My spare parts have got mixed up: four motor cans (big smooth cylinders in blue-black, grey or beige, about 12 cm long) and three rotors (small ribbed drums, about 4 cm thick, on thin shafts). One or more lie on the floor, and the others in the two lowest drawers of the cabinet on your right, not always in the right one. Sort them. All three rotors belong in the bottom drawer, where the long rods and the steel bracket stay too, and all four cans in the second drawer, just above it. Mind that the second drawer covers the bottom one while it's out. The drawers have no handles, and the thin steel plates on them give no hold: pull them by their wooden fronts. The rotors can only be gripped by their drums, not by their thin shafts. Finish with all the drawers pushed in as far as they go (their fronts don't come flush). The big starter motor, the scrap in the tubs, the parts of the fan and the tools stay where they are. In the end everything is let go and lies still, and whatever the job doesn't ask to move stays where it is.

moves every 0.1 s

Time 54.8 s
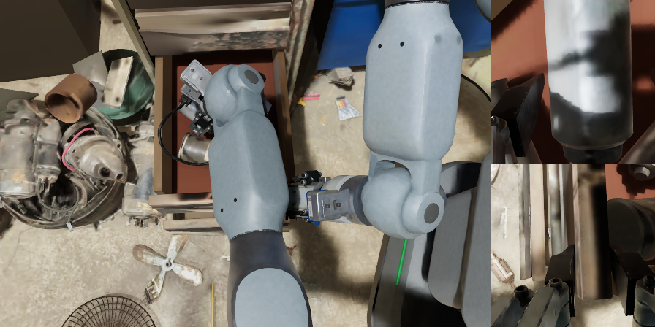C574 R512695285453586521495473596025e545587348 L472716337474592529560492579072e502622230

L499471498
L496456497501501501500
L496452496
L493455488504506505500e493484469
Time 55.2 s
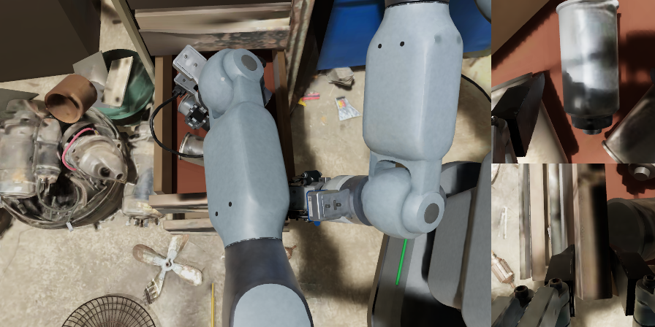C574 R512695285453586521495473596025e546587348 L470699335473591530562493578072e501614224

L491459481507511508500e491485453
R499500505 L493468473508513509506
R499500512 L495469474508515510506
R498499528 L498477472507515509506
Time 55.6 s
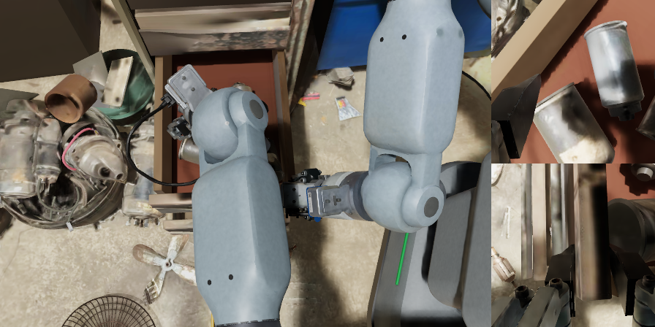C574 R512695286453586519493475597024e548586352 L465686325468583546576494565077e499609203

R498499544 L498481472507514509500e505479448
R497499553502502501500 L504489471505514508500e508477453
R497499553 L505494468503514508500
R498499549e539490531 L512504466501515505505
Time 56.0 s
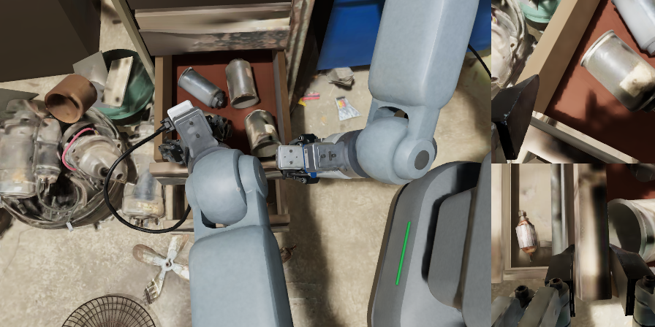C574 R511695304453586519493475597025e561585366 L465681314469575558588500547079e502603184

R498499549e540491529 L516510465499515504505e512486463
R497499550 L524521462496516504506e513483470
R497499551 L528528459493516504500
R498499551 L534538457492516501500
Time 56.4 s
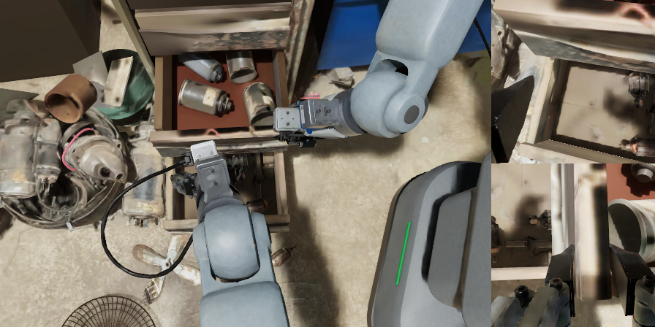C574 R510695319453586519493475596025e576583376 L473688301477576560596507529085e506599173

R498499551 L537540458492516501500
R497499551 L537542457492516500505e509494483
R497499550 L538542458493517498505e508493486
R497499549 L533541457494516498505
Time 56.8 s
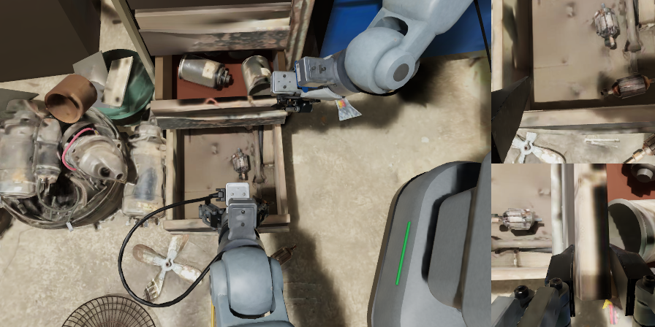C574 R509695339453586519493475596025e595586385 L489706283492583556600509500090e510598164

R497499549 L531542457495515497500
R498499539 L532542457497516495500
R498499529e513491499 L532544455497516494500
R499499514e501484495 L529548457498517495500
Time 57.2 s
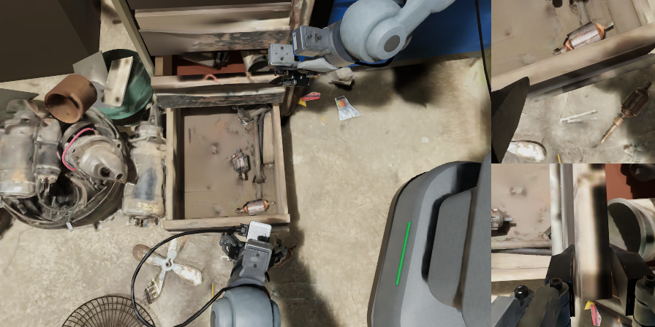C574 R508695352453586520494474596025e604587387 L501722267510584553597504475091e512602160

R500499505 L529550461499518496500e500523494
R500499503 L528555467499520497500e494529503
R499499503 L528558474500522498500
R499499503e494486494 L526561483501525501500
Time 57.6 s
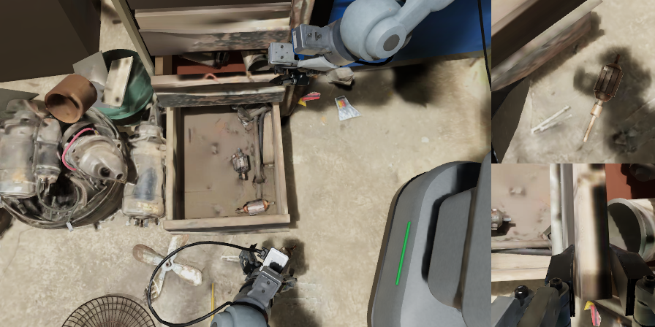C574 R508695352453586520494474597025e604584386 L513743256528584547584503445091e509612163

R500499503e493483492 L524563487501526502500
R500499503 L520557494501523502500e488540530
R500499503 L516551497502520503500e493539526
R500499503 L512539501502515502500
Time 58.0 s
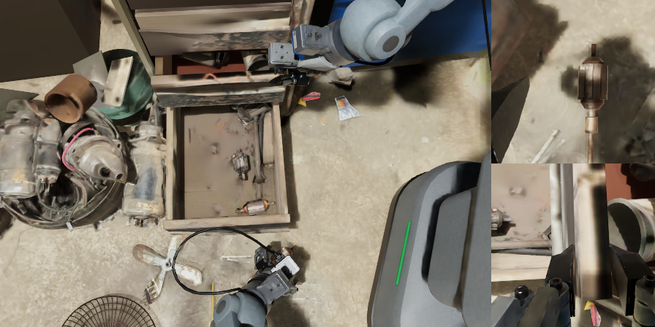C574 R508695352453586520494475597025e602580385 L521764255539584539561508421091e504625175

R500499503e495490494 L509530501501512502500
R500499503e495490494 L502516500501506501500
R500499503 L501507498
R500499503 L499502498
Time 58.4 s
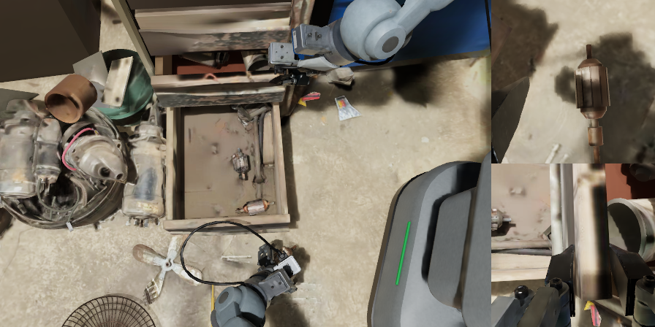C574 R508695352453586520494475597025e601578383 L522770255541583537555510417091e503630180

R500499503
R500499503
R500499502
R500499502
R500499502
R500499502501500500516 L500520501
R500499502501500500516 L500539503500499500500
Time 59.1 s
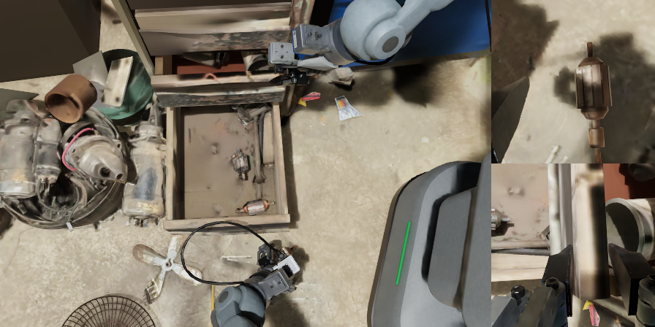C574 R508694353453586521495474596032e601578383 L522774256541583537555510417091e503633181

R499500501500500500512 L500547503
Re495492495 L498544502499499501500
R499488494e497484491 L496540503e509535512
R500475489501500500500 L497537503e511534511
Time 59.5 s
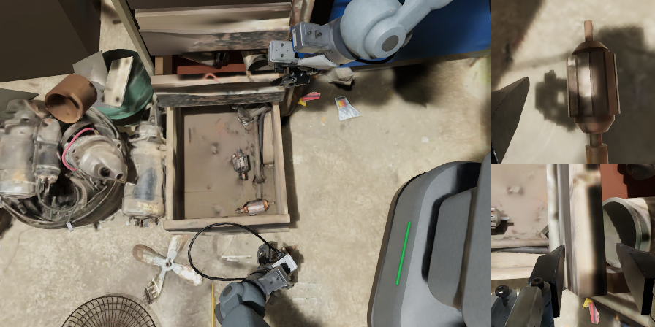C574 R509692352454586521495474596039e599574381 L522791257540584537556510418091e506646188

R493477487506501503481 L497527503
R487486487511502506481 L496519502
R475497480510503507475 L496509501500499500460
R463500474508504508485 L498503501500499500460
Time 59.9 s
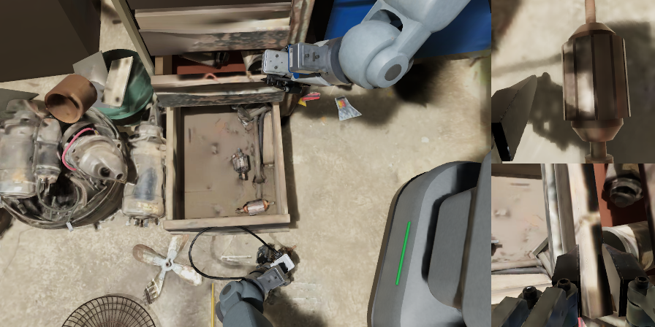C574 R501687348448578535504461592015e585570373 L521798257540584537557509418072e508653191

R452505479508508510488 L499500501500500500460
R450511485507512511495 L499501501500500500460
R460517491507514510500 L499500501500500500460
R470518495507515509500 L499500501500500500460
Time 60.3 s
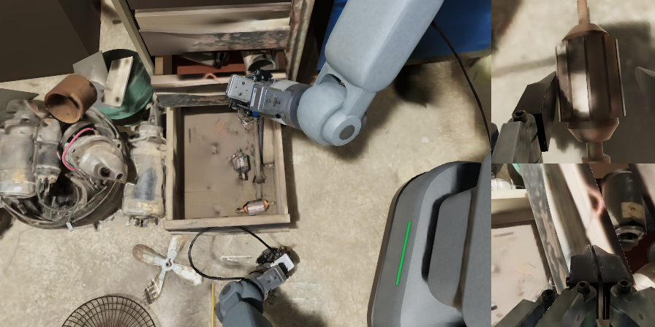C574 R484690344446564554527452584003e558577358 L521798257540584537557509418053e508652190

R482516497506513507500 L499493500500500500460
R489513498506510505500 L500485500
R495508498503505503500 L501466499
R497504497e493498488 L502453499
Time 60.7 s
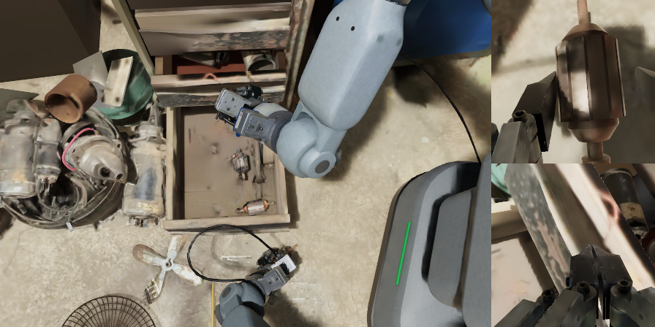C574 R481695343449558564539449577003e547585349 L522790256540584536557508418053e506646186

Re498493492 L503444499e496462466
R498498499 L504442500e500464464
L503463504
L501484507
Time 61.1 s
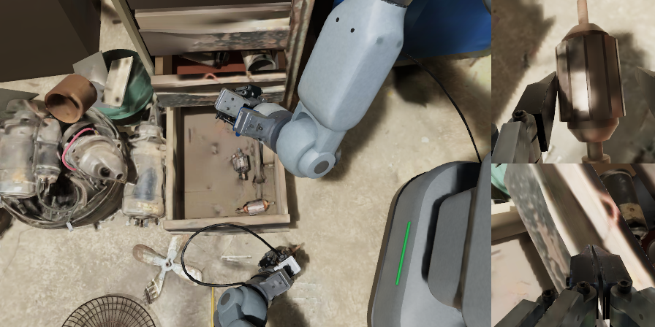C574 R481694343449557564539449577003e547583347 L523773255540584537557509418053e505635176

L501497502
hold
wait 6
R499500505 L494486497501499500490
R499500510 L488473493501497500490
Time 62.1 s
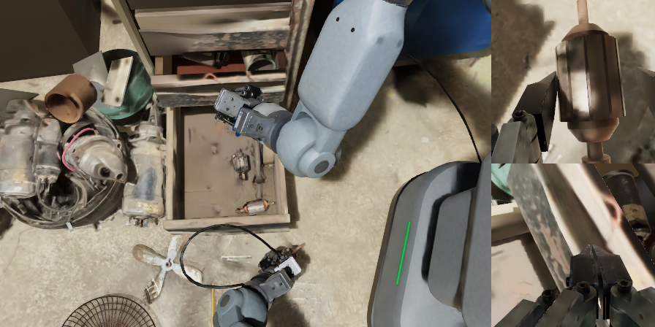C574 R480694344448558563539450577003e547583348 L521770254540584538557509419053e506633173

R500500514 L479456493501495499490
R501500514 L477445495502494498490
R500500516 L471439505503492498490e512474469
R500500519 L470438512503492498490e512479474
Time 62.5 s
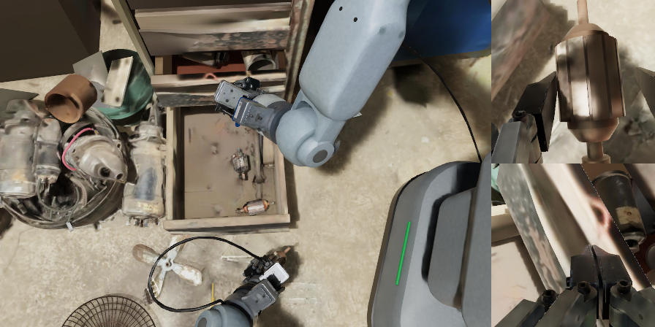C574 R480695348448558563538450578002e549582350 L512749252539582542566507425053e509622163

R500499525 L468443527503491498490
R501499530e509494509 L466448535503489498490
R501499527e508494506 L464460544501487498490
R501499522 L461469549499485498490
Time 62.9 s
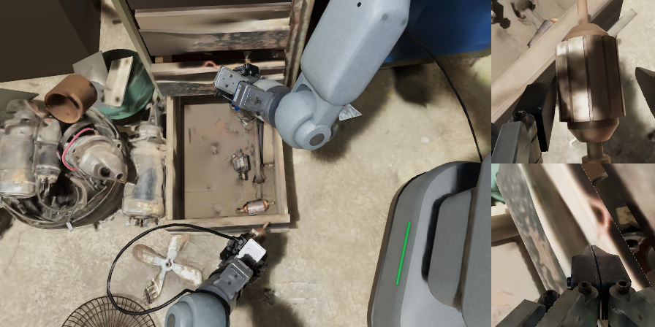C574 R479695355448558563538450578002e552580353 L499731266534579550578505438053e508617164

R501499516 L462482555498484499490e487509527
R501499513 L461491558497482500490e487515532
R501499511 L466499562497482499490
R501499510 L469503563497483499490
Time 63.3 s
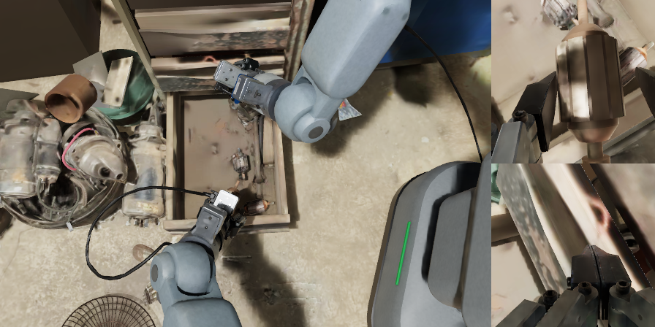C574 R479695358448558563538450578002e553580355 L485727289522582553591502459053e503621178

R501499510 L471510559496484499490
R501499510 L473515556496486499490
R501499510 L479522542498490500490e497528541
R501499510 L484527529499492500490e501530530
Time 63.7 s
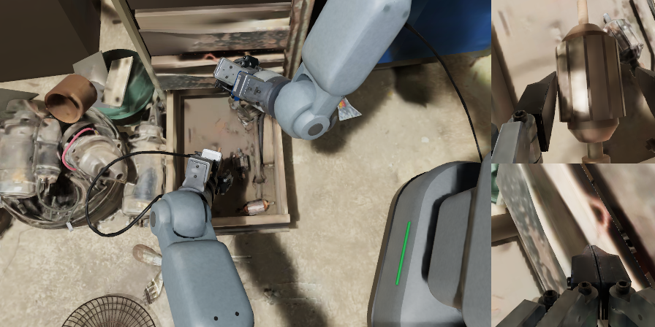C574 R479695359448558563538450578002e553580355 L476734309514584553597500475053e500629196

R501499509 L491543513499495499490
R501499508 L497552507
R501499507 L498553500
R501499507 L498548497
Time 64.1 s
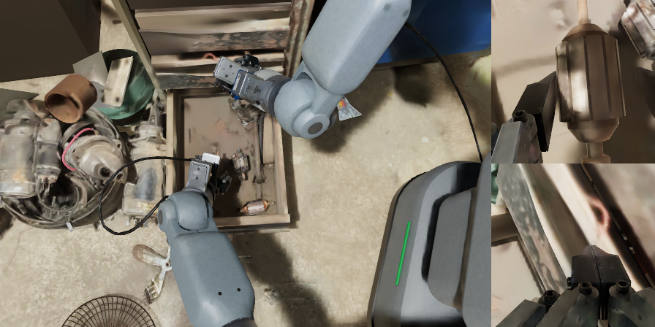C574 R479695360448558563538450578002e554580355 L475750312513584553597499477053e502640204

R501499506 L498535499e509526510
R501499506 L499527500e508523507
R501499506 L500517502
R501499506 L500512503
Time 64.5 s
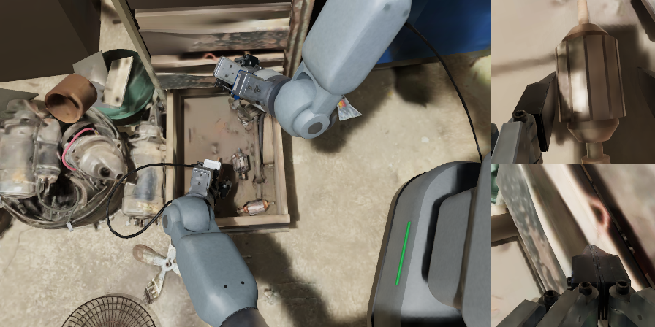C574 R479695360448558563538450578002e554580355 L475762311513584552598499478053e505648207

R501499506 L500506502500499500522
R501499506 L500502501500499500522
R501499506 L501500502500500500519
R501499506 L500501500500500500506
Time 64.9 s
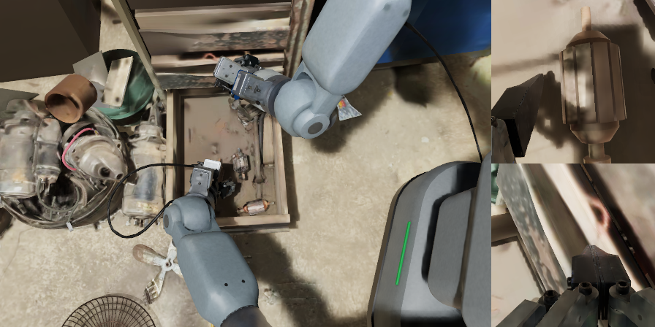C574 R479695360448558563538450578002e554580355 L475763311512584553598499479073e505649207

R501499506
R501499506
R501499506
R501499506
R501499506
R501499506
R501499506
R501499506
R501499506
R503497495 L501487500
R505494483 L501473500
R508490475500500500520 L498456501
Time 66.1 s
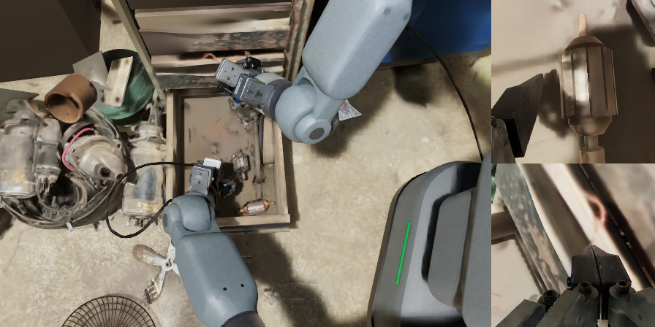C574 R481693357449557564540449577005e553579354 L475757311513584552598498479073e504646204

R508488471499499500520 L499448501
R510484474500499500540 L502450491503497497482
R511483474500499500532 L505456481504493494482e501489456
R507489483500499500521 L507465462505489489463e508496441
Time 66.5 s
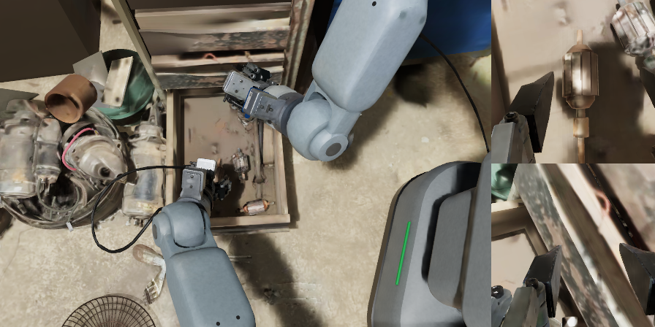C574 R485687348449557564539449577046e553576351 L476739305514582556599493486054e503638190

R501496492500499500506 L512465456508487485473
R500500498 L513476443507486482460
R500500498 L514484440507486480472
R500500498e499496495 L512496446508486483479
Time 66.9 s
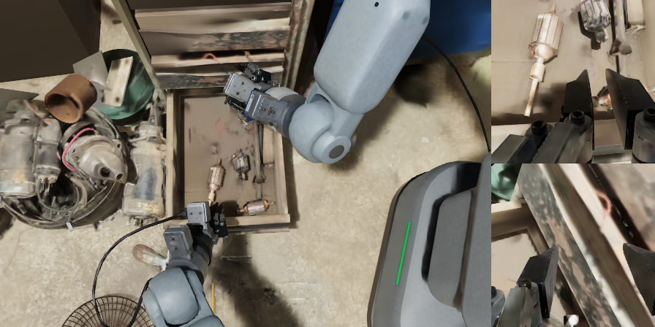C574 R485687347449558564539449577049e553575350 L480730283520570568595469504010e511638166

R500500498e499496495 L509504453508485487493
L512515467507485489500
L510522477507484490500
L511525487506486492500
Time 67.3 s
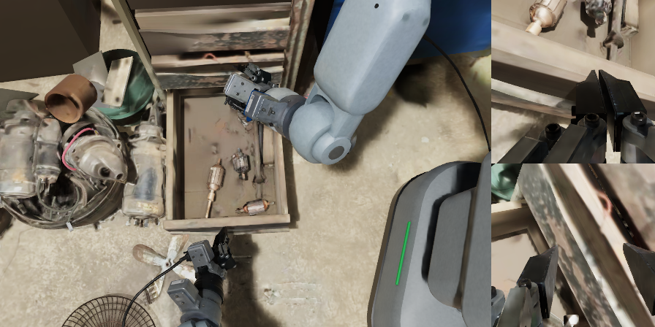C574 R485687347449557564539449577049e552574349 L483734272515560579587455518003e520641153

L508526490504487494500
L506514501502493497500e510514496
L503504508e503510502
L499496514
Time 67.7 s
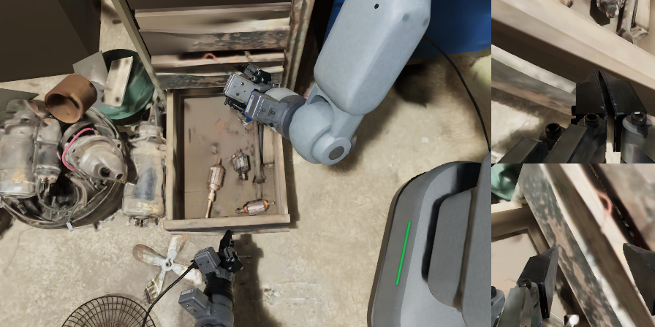C574 R485687347449557564539449577049e552574349 L485741272509557582582450526003e524646151

L499498513
L500500514
L499498518
L500496533
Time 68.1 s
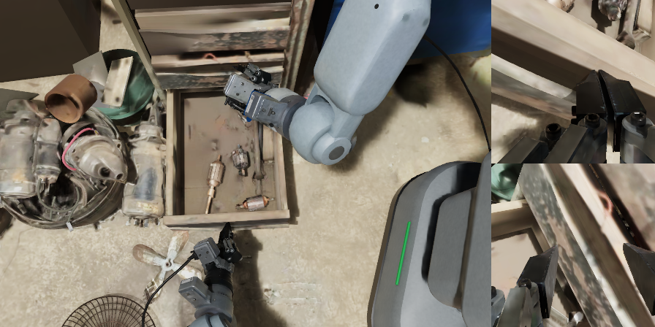C574 R485687347449557564539449577049e552574349 L485742277508558581582450527003e522648155

L499496545
L499494553
L499493553e491519532
L497494550e492519532
